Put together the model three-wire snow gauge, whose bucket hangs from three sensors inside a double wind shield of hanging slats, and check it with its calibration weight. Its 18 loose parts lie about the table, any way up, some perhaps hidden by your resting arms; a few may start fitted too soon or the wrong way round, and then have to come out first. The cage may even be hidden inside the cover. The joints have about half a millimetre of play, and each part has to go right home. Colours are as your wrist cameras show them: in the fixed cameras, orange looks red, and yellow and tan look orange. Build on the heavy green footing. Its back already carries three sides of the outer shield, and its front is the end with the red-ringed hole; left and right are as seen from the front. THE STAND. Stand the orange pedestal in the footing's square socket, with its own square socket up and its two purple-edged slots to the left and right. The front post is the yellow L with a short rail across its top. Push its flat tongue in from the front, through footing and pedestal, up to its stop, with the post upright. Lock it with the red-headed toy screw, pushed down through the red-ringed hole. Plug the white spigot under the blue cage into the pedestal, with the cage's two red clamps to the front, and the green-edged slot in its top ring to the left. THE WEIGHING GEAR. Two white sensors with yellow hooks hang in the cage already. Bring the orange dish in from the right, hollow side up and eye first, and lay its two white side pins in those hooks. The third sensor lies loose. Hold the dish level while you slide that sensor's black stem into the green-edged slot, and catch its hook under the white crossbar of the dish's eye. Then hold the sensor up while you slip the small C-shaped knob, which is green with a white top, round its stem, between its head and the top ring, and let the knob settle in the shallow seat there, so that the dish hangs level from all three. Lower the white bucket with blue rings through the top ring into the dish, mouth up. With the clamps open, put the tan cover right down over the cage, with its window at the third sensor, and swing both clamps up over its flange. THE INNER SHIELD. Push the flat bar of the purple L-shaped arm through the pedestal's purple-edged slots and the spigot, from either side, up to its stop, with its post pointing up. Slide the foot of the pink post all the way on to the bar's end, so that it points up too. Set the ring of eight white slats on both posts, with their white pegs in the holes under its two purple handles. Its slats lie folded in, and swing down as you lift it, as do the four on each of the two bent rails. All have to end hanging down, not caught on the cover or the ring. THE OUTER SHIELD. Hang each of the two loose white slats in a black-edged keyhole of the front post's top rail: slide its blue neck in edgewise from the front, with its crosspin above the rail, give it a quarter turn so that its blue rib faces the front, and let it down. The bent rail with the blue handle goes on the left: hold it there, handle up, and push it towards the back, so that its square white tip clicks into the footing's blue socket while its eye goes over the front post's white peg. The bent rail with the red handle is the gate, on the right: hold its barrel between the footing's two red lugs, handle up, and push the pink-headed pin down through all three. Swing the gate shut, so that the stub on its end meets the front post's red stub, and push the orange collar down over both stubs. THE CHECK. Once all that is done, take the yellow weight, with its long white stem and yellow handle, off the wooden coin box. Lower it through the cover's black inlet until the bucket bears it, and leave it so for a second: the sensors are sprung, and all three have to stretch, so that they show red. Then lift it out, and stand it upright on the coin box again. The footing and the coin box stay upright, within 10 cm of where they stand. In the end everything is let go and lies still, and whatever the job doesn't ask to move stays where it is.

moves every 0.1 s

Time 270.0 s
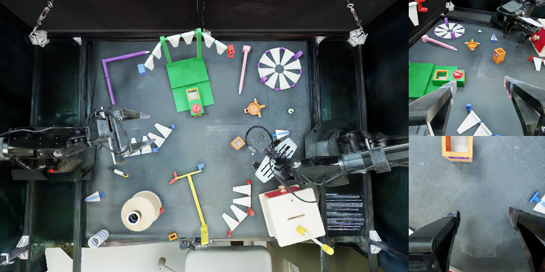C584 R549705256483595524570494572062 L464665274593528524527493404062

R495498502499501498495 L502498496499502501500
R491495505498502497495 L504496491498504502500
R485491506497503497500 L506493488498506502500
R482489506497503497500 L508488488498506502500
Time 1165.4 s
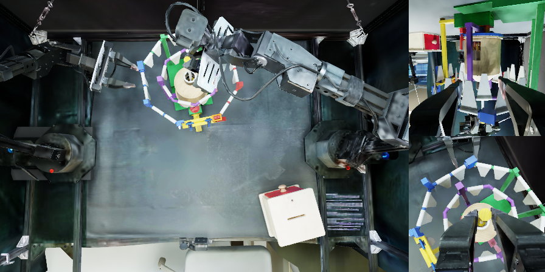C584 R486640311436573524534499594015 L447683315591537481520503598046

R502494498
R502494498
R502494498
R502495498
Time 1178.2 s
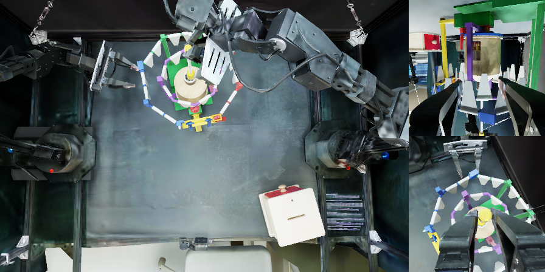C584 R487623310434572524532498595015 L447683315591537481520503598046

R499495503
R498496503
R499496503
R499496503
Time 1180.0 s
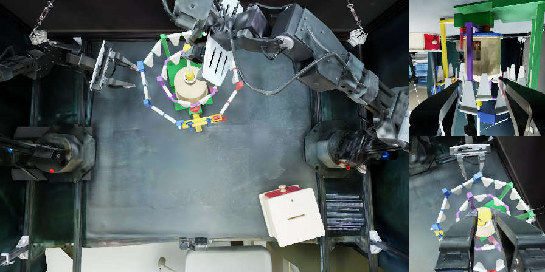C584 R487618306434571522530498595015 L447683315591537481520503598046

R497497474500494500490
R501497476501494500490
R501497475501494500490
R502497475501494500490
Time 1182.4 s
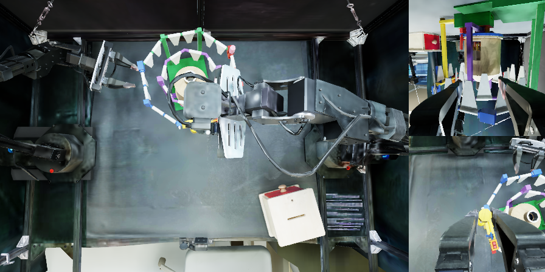C584 R490618270430572501500498600015 L447683315591537481520503598046

R508501477500493500490
R508501477501493500490
R507502477501493500490
R507503477500493500490
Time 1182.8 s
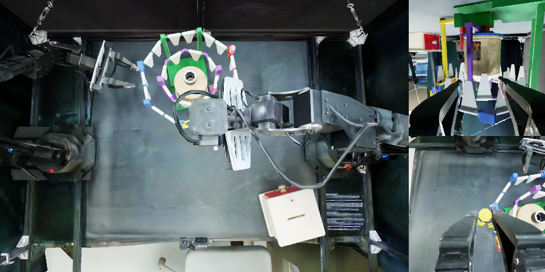C584 R492618264430572497494498600015 L447683315591537481520503598046

R507503477500494500490
R507502478500494500490
R508503477500494500490
R509503478501494500490
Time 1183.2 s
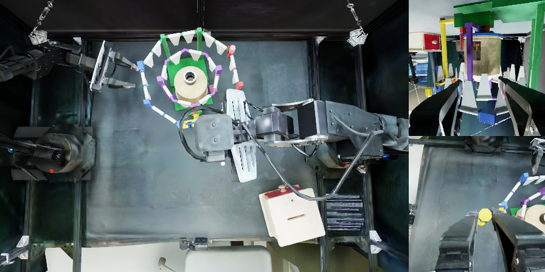C584 R494618258431572493489498599015 L447683315591537481520503598046

R509503478501493500490
R509504478501493499490
R509504479500494499490
R510504478500494500490
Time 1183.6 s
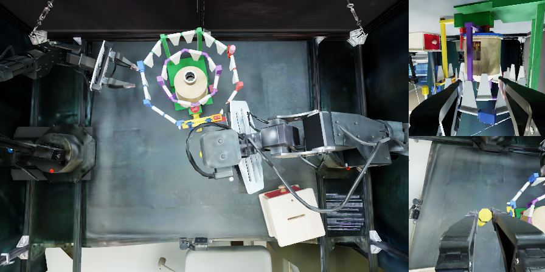C584 R497619253431572490484498599015 L447683315591537481520503598046

R510505478500493500490
R509504478500493500490
R509504479500494499490
R510505479500494499490
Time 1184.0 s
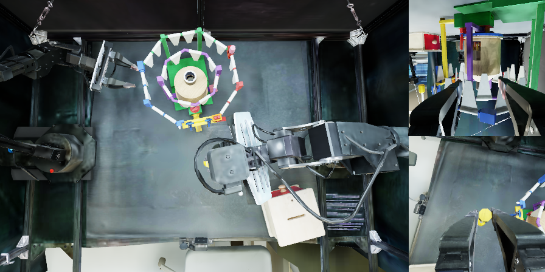C584 R499619247432572486478498598015 L447683315591537481520503598046

R511505479501494499490
R512506479501493499490
R512505479501493500490
R511505480500493500490
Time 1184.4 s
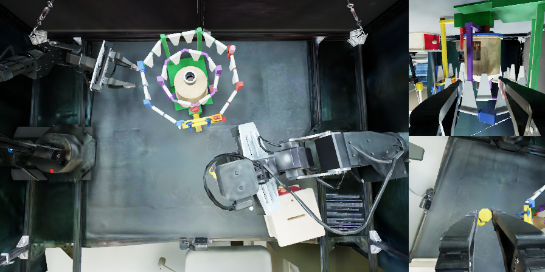C584 R503620242433572483473498596015 L447683315591537481520503598046

R511505479500493500490
R511506480500494499490
R511506480500494500490
R512506480500494500490
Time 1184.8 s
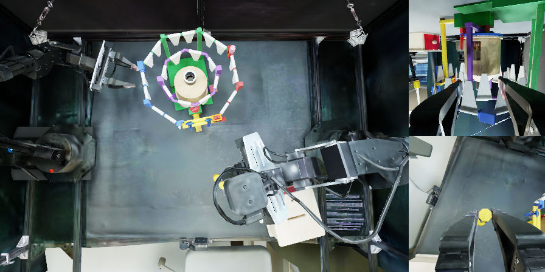C584 R506621237433572479468498595015 L447683315591537481520503598046

R513506480500493500490
R513506481501493499490
R512507481501493499490
R513507481500493499490
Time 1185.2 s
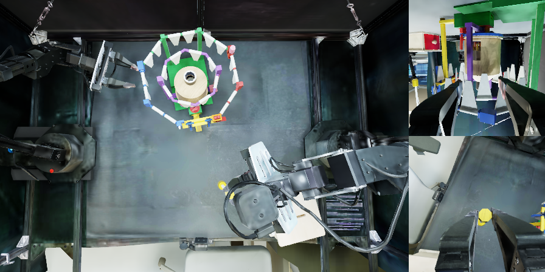C584 R509621232435572475462498593015 L447683315591537481520503598046

R513508481500493499490
R513507481500494499490
R513508481501494499490
R514508482501493499490
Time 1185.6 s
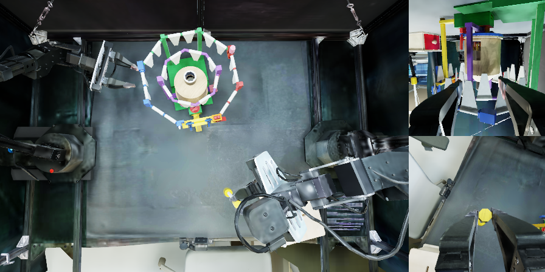C584 R513622227436572471457498590015 L447683315591537481520503598046

R514509482500493499490
R514508483500493500490
R514508483500494500490
R514508482501494499490
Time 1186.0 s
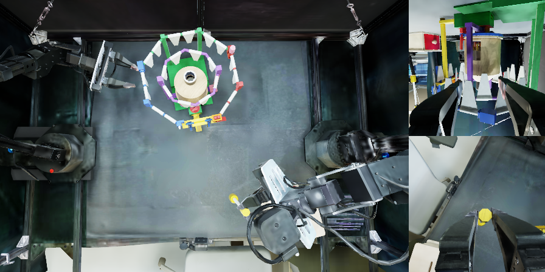C584 R517623223438571468452498588015 L447683315591537481520503598046

R514508482501493499490
R514509483500493499490
R515510485500494499490
R515509485500494499490
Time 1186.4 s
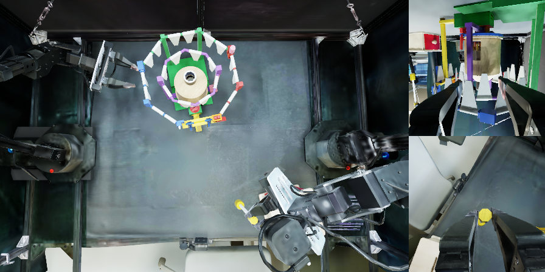C584 R522624219440571464447498585015 L447683315591537481520503598046

R515509484501493499490
R515510484501493499490
R516511484501493499490
R516510484500493499490
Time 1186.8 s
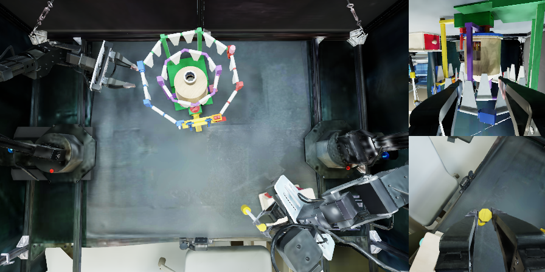C584 R526625215442571461442498582015 L447683315591537481520503598046

R516511484500493498490
R515510485500493499490
R516511485501493499490
R516511486501493499490
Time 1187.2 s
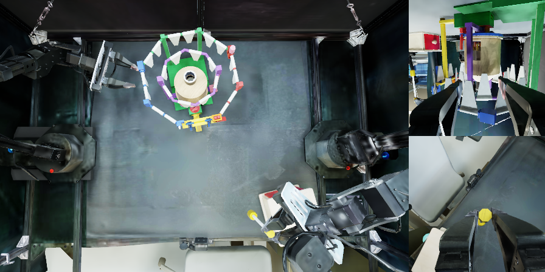C584 R531627212444571457437498578015 L447683315591537481520503598046

R517511486501493499490
R517511486500493499490
R517511486500493499490
R517511486501493499490
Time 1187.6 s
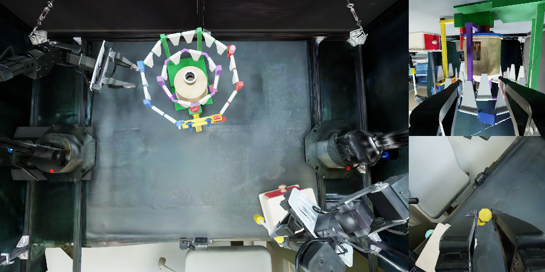C584 R536628209447571454433498574015 L447683315591537481520503598046

R517512486501493498490
R516511487501493498490
R516512488501494499490
R517513489501494499490
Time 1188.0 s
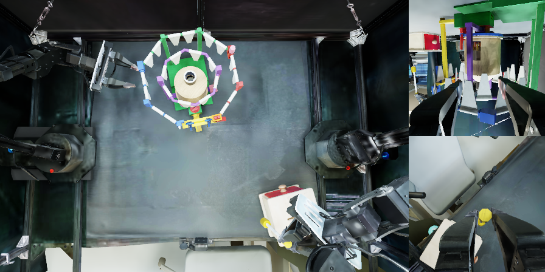C584 R541630206449571451429498570015 L447683315591537481520503598046

R518513488501493499490
R518513489501493498490
R518512489501493498490
R518513488501493498490
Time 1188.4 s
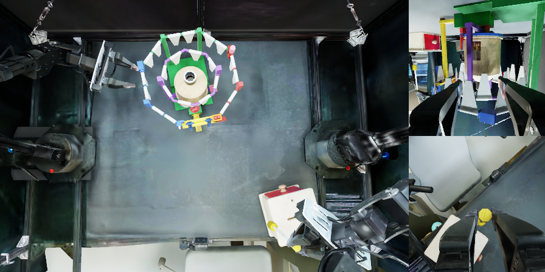C584 R546631203452571448425498566015 L447683315591537481520503598046

R518514489501493498490
R517514489501493499490
R518514490501493499490
R518513490501493499490
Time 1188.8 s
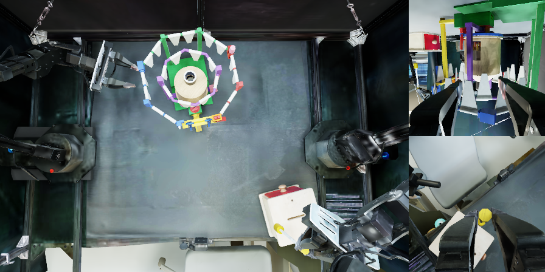C584 R552633201455571445421497561015 L447683315591537481520503598046

R518513490501493498490
R518514491501493498490
R519515491501493498490
R519514491501493498490
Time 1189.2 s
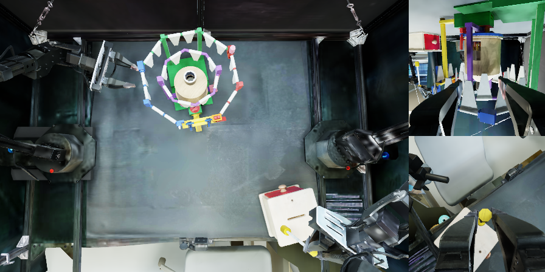C584 R557635199459571442417498556015 L447683315591537481520503598046

R519514491501493498490
R518514491501493499490
R512513493501495499490
R511513494501495499490
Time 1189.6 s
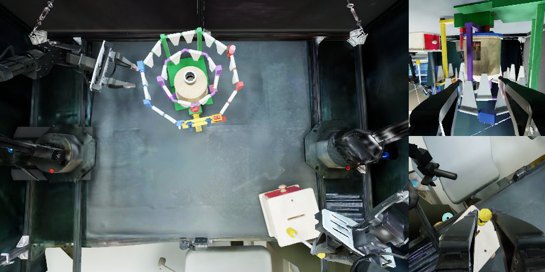C584 R562636198462570440414498552015 L447683315591537481520503598046

R512512494501495498490
R514513494501494498490
R514513494501494498490
R513513495502495498490
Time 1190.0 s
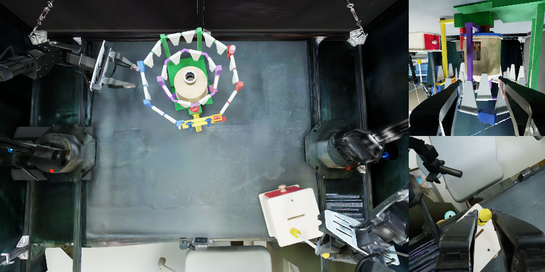C584 R565638197464570438412498548015 L447683315591537481520503598046

R512513495502495498490
R511512495502495498490
R510513496502496498490
R510513496501496498490
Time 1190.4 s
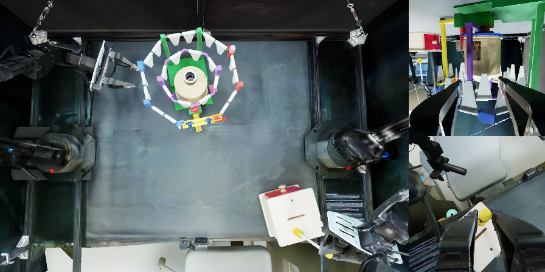C584 R568639196466570437411498546015 L447683315591537481520503598046

R509512496501496498490
R508511496501497498490
R508511496502497499490
R508511495502496499490
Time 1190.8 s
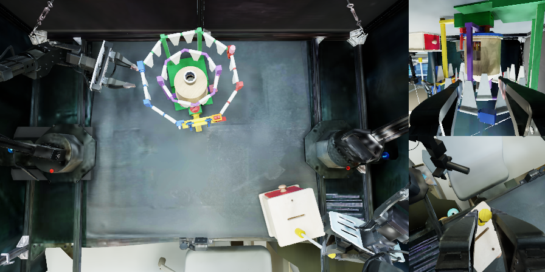C584 R570639196467570437410497544015 L447683315591537481520503598046

R508511496502497498490
R507512496502497498490
R508512496502497498490
R508511496501497498490
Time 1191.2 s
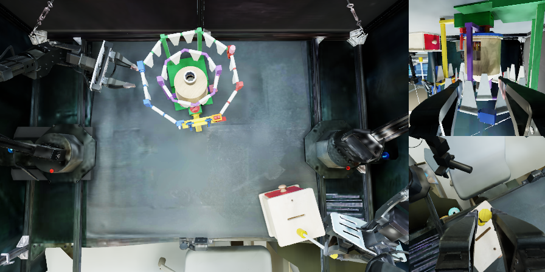C584 R571640196468570436409497542015 L447683315591537481520503598046

R508511497501497498490
R507511497502497498490
R508512496502497498490
R507512496502497498490
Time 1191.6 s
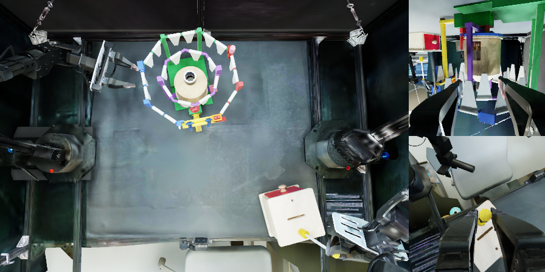C584 R573640195469570436409497541015 L447683315591537481520503598046

R505511497502497498490
R503510497502498498490
R503509498
R503510498
R503509498
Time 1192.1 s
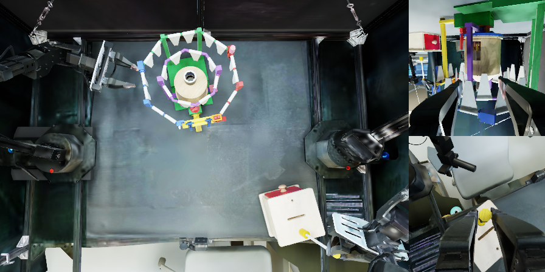C584 R573641195470570436408498540015 L447683315591537481520503598046

R503509498
R502506498
R501503499
hold
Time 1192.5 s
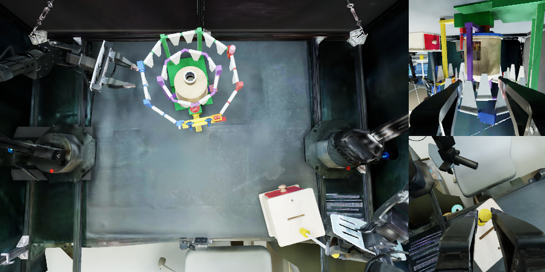C584 R574643195472572436408499539015 L447683315591537481520503598046

hold
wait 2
R500502500
R500503500
R500504500
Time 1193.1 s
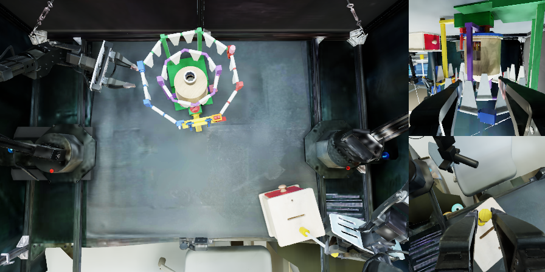C584 R574644195472572436408499539015 L447683315591537481520503598046

R499503499
R500503499
R500503499
R500503500
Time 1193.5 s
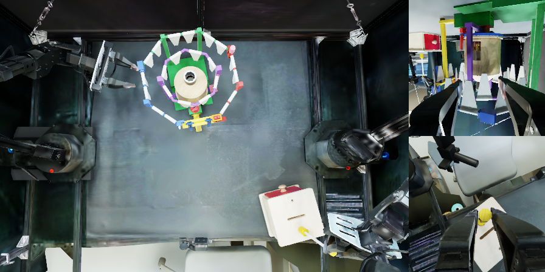C584 R574646195472572436408499539015 L447683315591537481520503598046

R499502500
R499503500
R499503500
R499503500
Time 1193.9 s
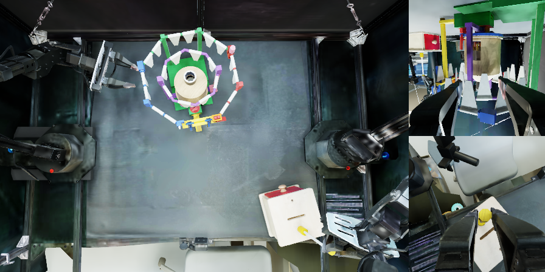C584 R574647195472572436408499539015 L447683315591537481520503598046

R499503500
R499503500499501501490
R499503500
R499502500
